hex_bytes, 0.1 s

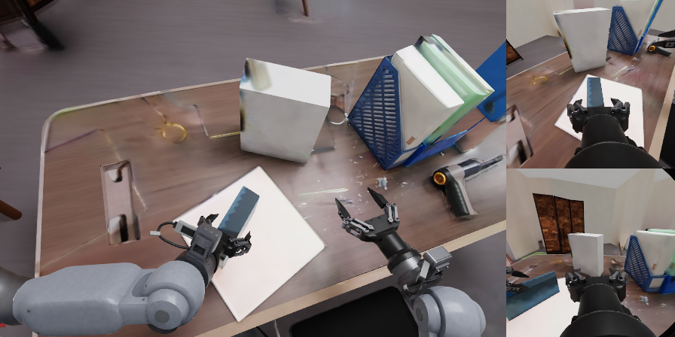R 310 623 282, -31 28 91, 94 -3 33, 90. L 29 724 232, 35 70 62, 88 -2 -47, 90. Camera 853, 10 87 48, 99 -11 0

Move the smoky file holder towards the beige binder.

8008008008008008000007C280686F800800800000
